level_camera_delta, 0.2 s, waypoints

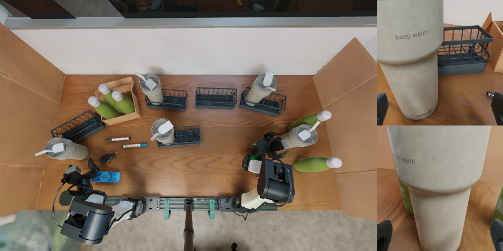R 479 865 153, 95 12 30, 30 -1 -95, 90. L -529 854 51, -41 20 89, 91 1 42, 90. Camera 981, 0 96 27, 100 0 0

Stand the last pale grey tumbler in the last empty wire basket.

R498502500500500500501 L468504488506511501501
